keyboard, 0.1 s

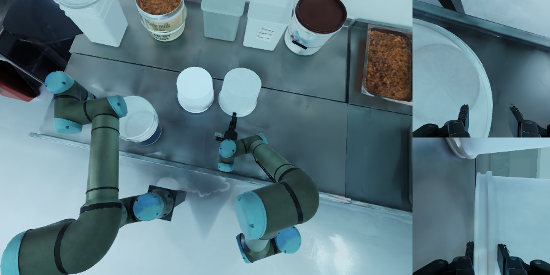R 158 1032 388, 20 22 95, 4 -98 22, 29. L -473 862 325, 0 100 1, -100 0 -6, 47. Camera 1110, 0 97 25, 100 0 0

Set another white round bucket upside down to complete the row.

R> a1 f5 x29 L> f8 x1
